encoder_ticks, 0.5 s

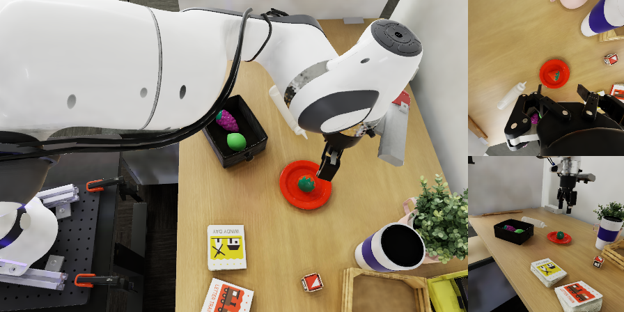R joints -10 38 22 -84 -16 120 -142, 712 79 159, 2 -2 -100, -40 -91 1, 88. Camera 474 -201 777, 5 44 -90, 100 -8 2
1929,2479,2298,1088,1866,3415,428,88

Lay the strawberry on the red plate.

1917,2467,2307,1075,1882,3408,407,88
